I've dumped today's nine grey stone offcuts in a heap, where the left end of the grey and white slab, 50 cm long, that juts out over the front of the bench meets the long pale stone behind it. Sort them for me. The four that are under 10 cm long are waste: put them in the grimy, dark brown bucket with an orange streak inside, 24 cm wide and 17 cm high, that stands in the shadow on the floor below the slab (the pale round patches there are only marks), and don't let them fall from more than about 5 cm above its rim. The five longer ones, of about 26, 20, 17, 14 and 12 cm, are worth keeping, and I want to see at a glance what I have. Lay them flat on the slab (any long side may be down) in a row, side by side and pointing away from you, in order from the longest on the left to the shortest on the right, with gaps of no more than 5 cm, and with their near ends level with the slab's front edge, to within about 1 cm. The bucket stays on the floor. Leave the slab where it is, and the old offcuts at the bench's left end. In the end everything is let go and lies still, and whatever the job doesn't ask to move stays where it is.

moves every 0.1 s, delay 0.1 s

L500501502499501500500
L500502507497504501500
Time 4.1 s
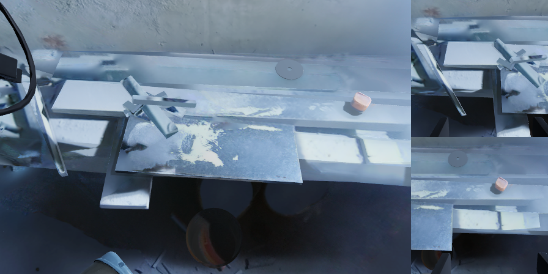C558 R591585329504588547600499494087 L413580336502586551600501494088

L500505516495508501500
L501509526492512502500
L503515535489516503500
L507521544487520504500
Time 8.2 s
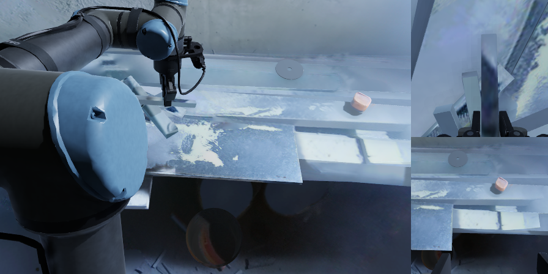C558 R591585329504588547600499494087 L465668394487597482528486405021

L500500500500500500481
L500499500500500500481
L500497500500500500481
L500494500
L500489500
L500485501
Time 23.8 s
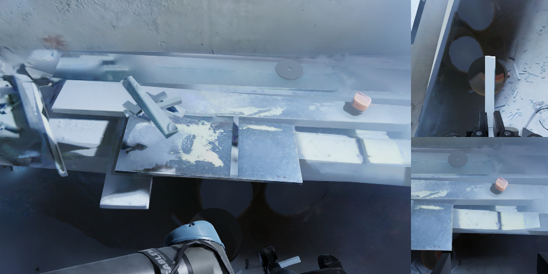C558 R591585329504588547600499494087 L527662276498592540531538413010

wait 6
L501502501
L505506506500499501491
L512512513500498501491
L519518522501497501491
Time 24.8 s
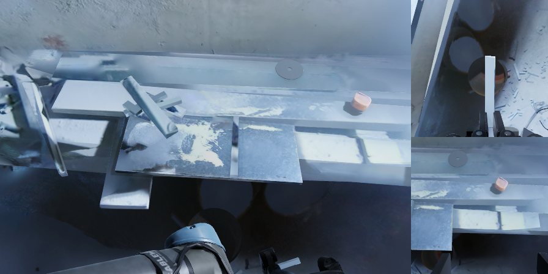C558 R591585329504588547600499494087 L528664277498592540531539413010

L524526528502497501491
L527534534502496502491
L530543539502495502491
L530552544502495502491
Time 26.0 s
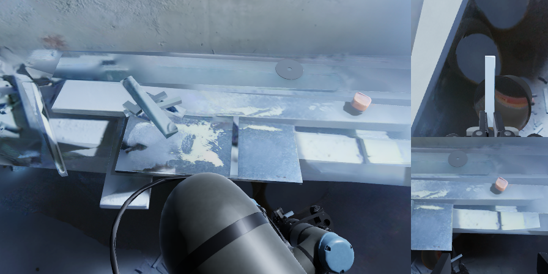C558 R591585329504588547600499494087 L546733321481587545543549424010

L466611525502494504491
L459609518502494504491
L454604511502494503491
L450599504502494503491
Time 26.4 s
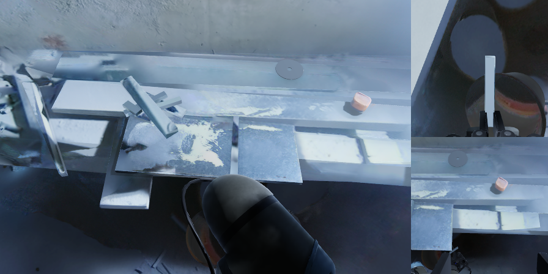C558 R591585329504588547600499494087 L534773330474585546546552429010

L447590497502495503491
L447581492502495503491
L450569489501496502491
L456558488501496502491
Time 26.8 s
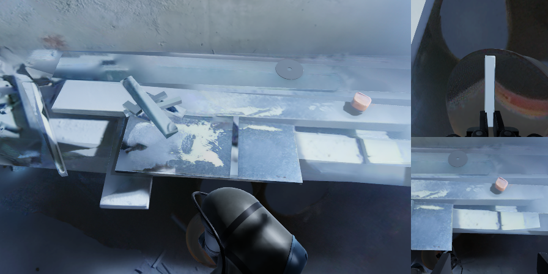C558 R591585329504588547600499494087 L516805329468583546549556433010

L463546488501497502491
L472533490
L482520493
L492509497
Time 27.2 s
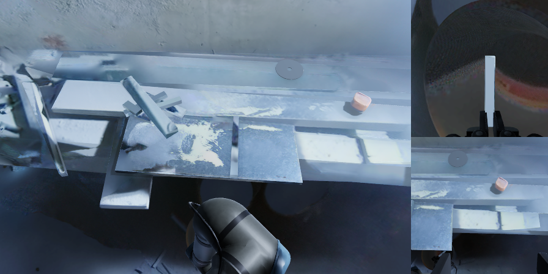C558 R591585329504588547600499494087 L503820325465582546550558435010

L498503499
hold
hold
hold
L499500500500500500540
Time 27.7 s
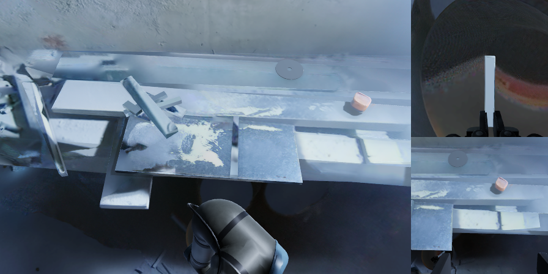C558 R591585329504588547600499494087 L502822324465582546550558435010

L499499500500500500540
L499499500500500500540
L500499500500500500540
L501499501500500500540
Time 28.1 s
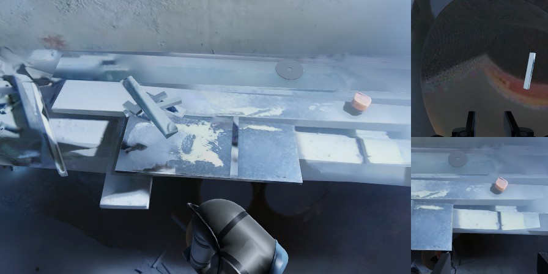C558 R591585329504588547600499494087 L502822324465582546550558435040

L501499500500500500540
L501499500500500500529
L501499501500500500517
L501500501500500500505
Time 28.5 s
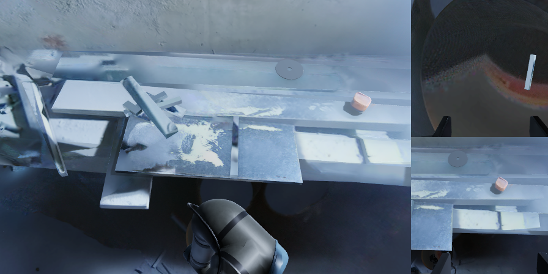C558 R591585329504588547600499494087 L502822324465582545550558435085

L500500500
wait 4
L503497501
L509490504
L519478507499501499500
L529465510499502499500
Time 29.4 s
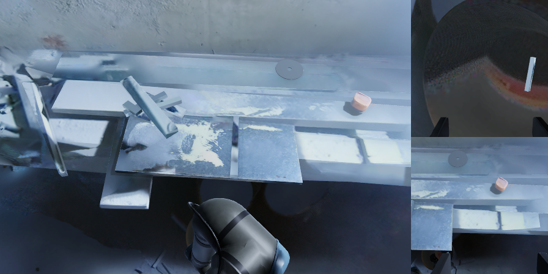C558 R591585329504588547600499494087 L504819325465582545550558435088

L538452511499503498500
L545441512499504498500
L549430510498505497500
L552419506498505497500
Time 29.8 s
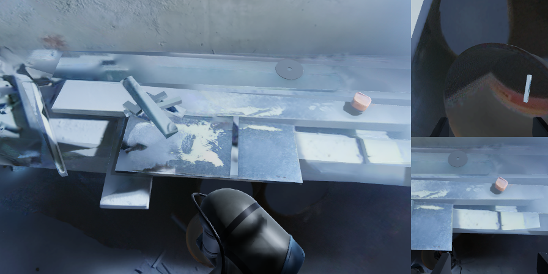C558 R591585329504588547600499494087 L517801329468583546549556433088

L552410501498505497500
L550402494498505497500
L545396487498506497500
L539391480498507497500
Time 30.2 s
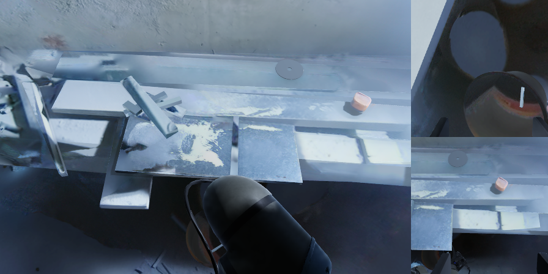C558 R591585329504588547600499494087 L536768329475585546546552428088

L531390473498507497500
L522390466497507497500
L513393459497506496500
L504397455497506496500
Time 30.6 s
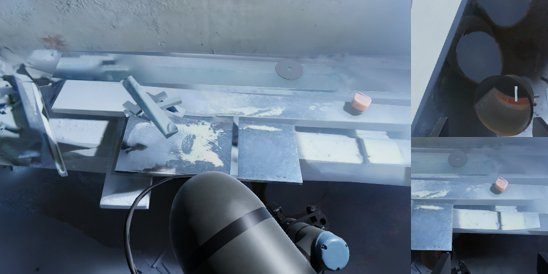C558 R591585329504588547600499494087 L547728319482587545542548423088

L495405451497506497500
L487412450497507497500
L481421449498506497500
L476431451498506497500
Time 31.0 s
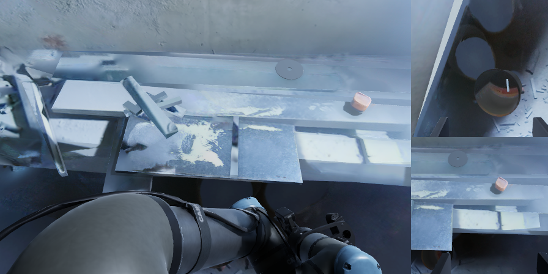C558 R591585329504588547600499494087 L545693302489590543538544418088

L472441453498505498500
L471450457497505498500
L472459462498505498500
L474469468498504499500
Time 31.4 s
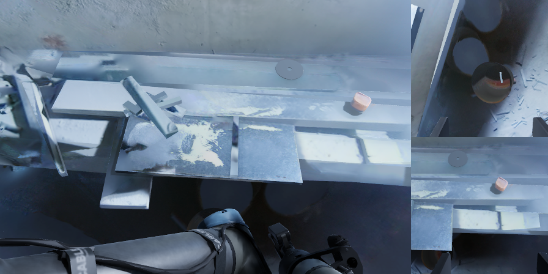C558 R591585329504588547600499494087 L535672285495591541534540415088

L477477474499503499500
L483484480
L490491488499501499500
L495497495
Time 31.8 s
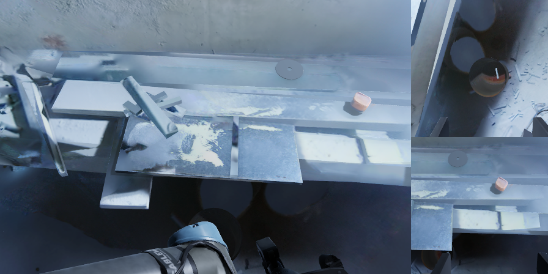C558 R591585329504588547600499494087 L528663277498591540532539414088

L498500498
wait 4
L500501503
L500501513498499502500
L500501529496497503500
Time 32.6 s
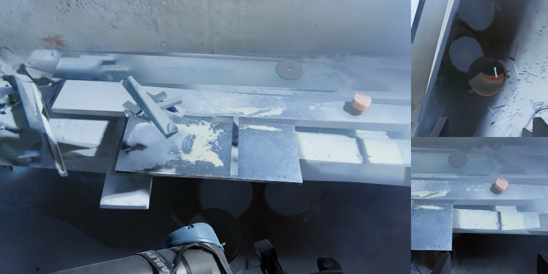C558 R591585329504588547600499494087 L527663276498592540531538413088

L498501545494495503500
L495502559492493503500
L489502572490491503500
L482501583488490502500
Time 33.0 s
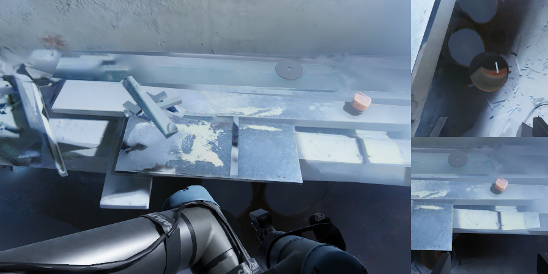C558 R591585329504588547600499494087 L525663293492595532536532412088

L472501592487490501500
L462500598487489499500
L451500601487488497500
L439499601487488495500
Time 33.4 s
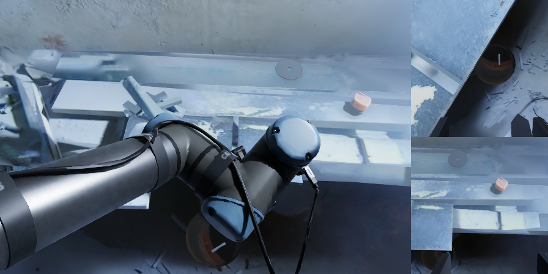C558 R591585329504588547600499494087 L514663327488598515547518414088

L427499599488488493500
L417498593489488492500
L410497585491488491500
L406497575492489490500
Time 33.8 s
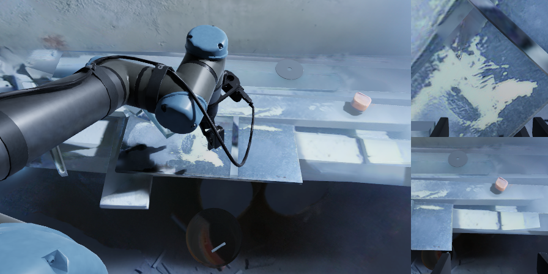C558 R591585329504588547600499494087 L487662362496600499561501421088

L405497564494489490500
L409497552496490490500
L418497540497491491500
L430497530498493493500
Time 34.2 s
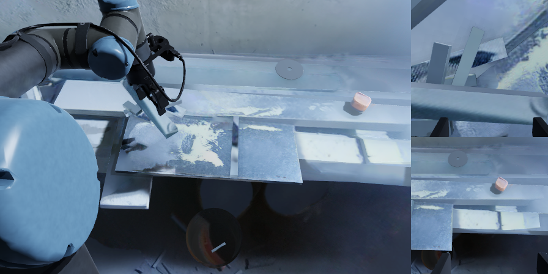C558 R591585329504588547600499494087 L454661384510599492570488430088

L446498521499494495500
L466499512500497497500
L485501505
L497501501
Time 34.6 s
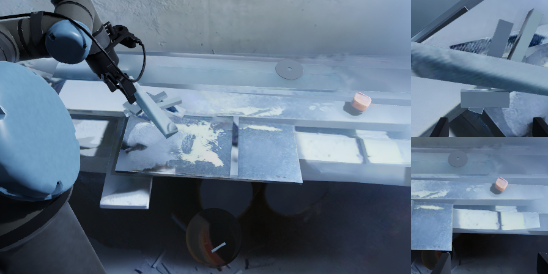C558 R591585329504588547600499494087 L436660391516598492574482435088

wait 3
L501506500
L502512500498500501500
L503517500497500502500
L502517499497500502500
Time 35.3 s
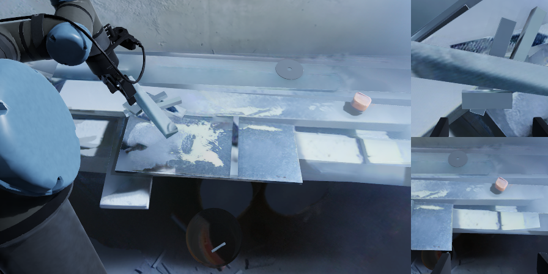C558 R591585329504588547600499494087 L436662391516598491574482435088

L502515499
L501513499
L502514498
L501514498
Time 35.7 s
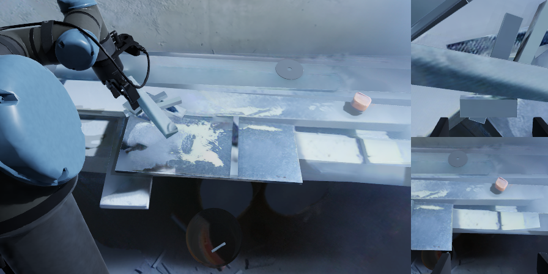C558 R591585329504588547600499494087 L437667391515598489574482435088

L502514498
L501514498
L502512498
L501511498
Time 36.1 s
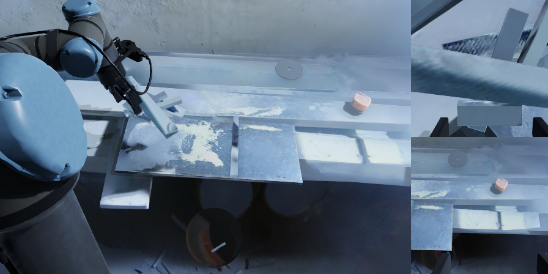C558 R591585329504588547600499494087 L437672390515598489574482435088

L501507499
L500505499
L500502500500500500460
L500502500500500500460
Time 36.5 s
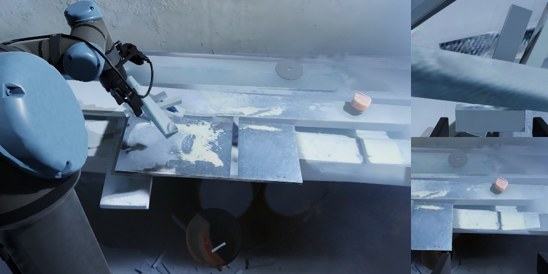C558 R591585329504588547600499494087 L438674390515598489574482435087

L500502500500500500460
L500501499500500500460
L500501499500500500460
L500500499499500500460
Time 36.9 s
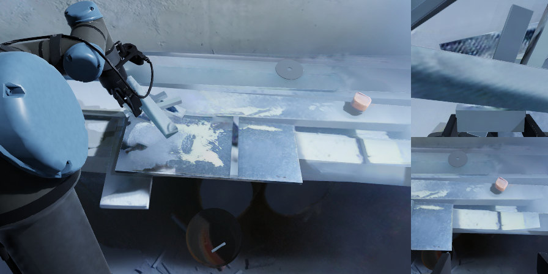C558 R591585329504588547600499494087 L438674390515598489574482435069

L500498499499500500460
L500495499
L500490500
L500485501
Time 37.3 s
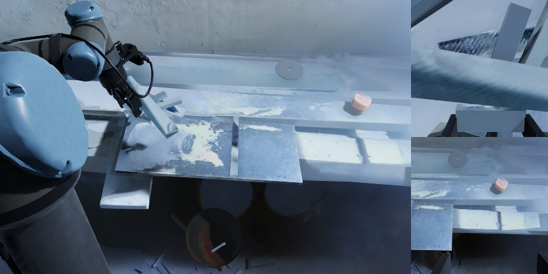C558 R591585329504588547600499494087 L438674390515598488574481436069

L500482501
L500483501
L499483501
L499482502
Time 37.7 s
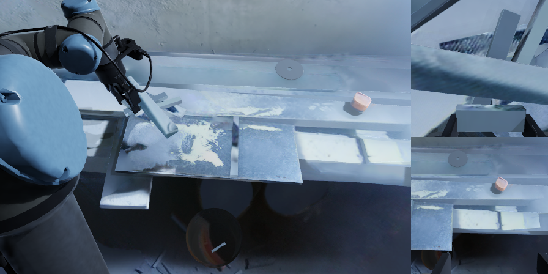C558 R591585329504588547600499494087 L438669389515598488574481436069

L499482501
L499482501
L499483501
L499482501
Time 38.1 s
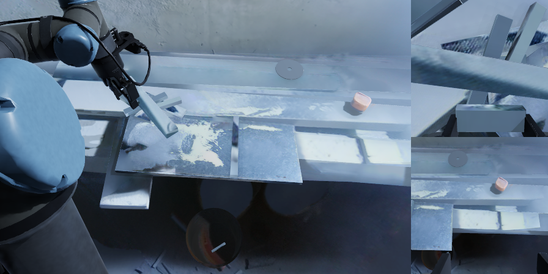C558 R591585329504588547600499494087 L438663390515598488574481436069

L499488501
L499493501
L499497501
L499497501
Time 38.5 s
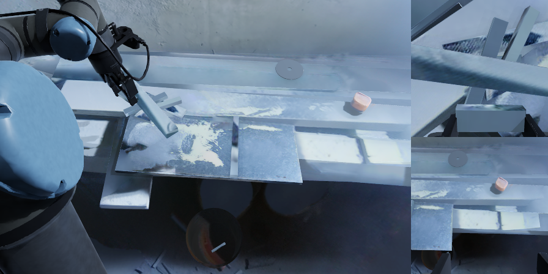C558 R591585329504588547600499494087 L438660390515598488574481436069

L499497501
hold
hold
hold
hold
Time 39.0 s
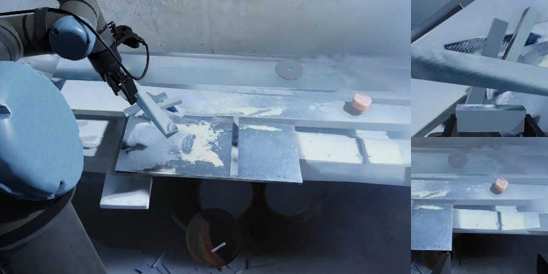C558 R591585329504588547600499494087 L438659390515598488574481435069

hold
L505501498500501501490
L518501494501502502490
L537503487501504504490
L556504477501506506490
L572505467502508507490
L583505456504509509490
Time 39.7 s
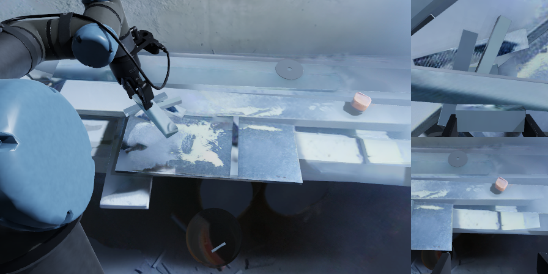C558 R591585329504588547600499494087 L452660384508599489571486431069

L590505446505510509490
L592505434507511510490
L591505423508512509490
L586505413511512509490
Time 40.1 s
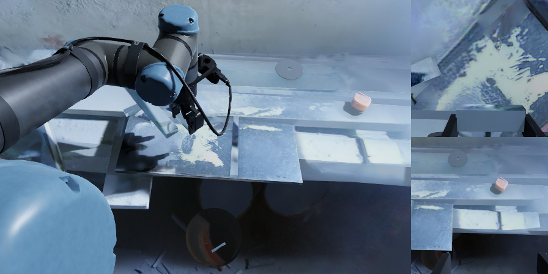C558 R591585329504588547600499494087 L484661364496600496562500422069

L579504407512512507490
L569503402513512505490
L558503400513512503490
L546502400513512502490
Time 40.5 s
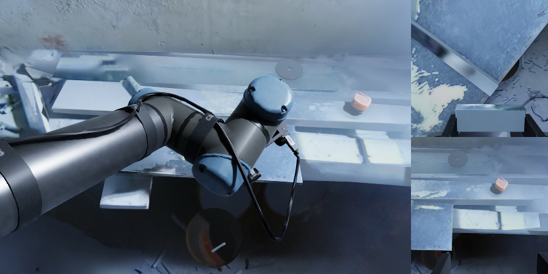C558 R591585329504588547600499494087 L512663330488598513549517414069

L534502404513511500490
L524501411512510499490
L515501420511509497490
L509500431510508497490
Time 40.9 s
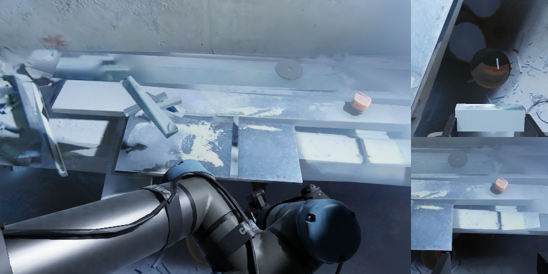C558 R591585329504588547600499494087 L525663296491595530537531412069

L504500444508507496490
L501500459505505497490
L499501476503503498490
L499501489
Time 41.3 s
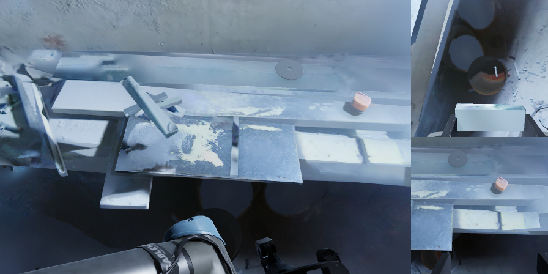C558 R591585329504588547600499494087 L527662277497592539531538413069

L500501497
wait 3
L501503501
L505506506
L512512513500499501490
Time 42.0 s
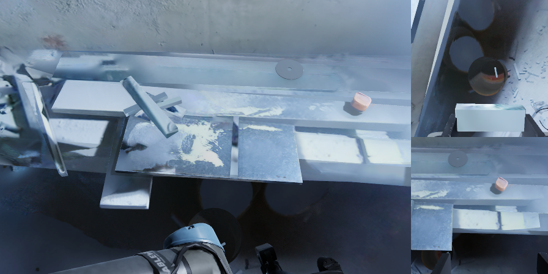C558 R591585329504588547600499494087 L527663276498592540531539413069

L519519521501498501490
L524527527502496502490
L526535533502496502490
L528544539502495502490
